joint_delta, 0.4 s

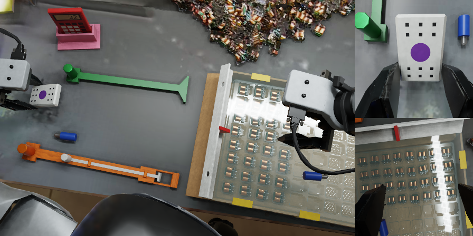R joints -80 -51 60 16 25 22 78, 311 -75 141, -12 48 -87, 98 21 -2, 78. L joints 9 89 -24 42 -47 -40 -70, 152 350 51, 21 -52 -83, -92 -39 1, 42. Camera 100 17 724, 20 11 -97, 47 -88 0

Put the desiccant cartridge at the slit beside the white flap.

R500498500504506500498501 L539539500397488513565488
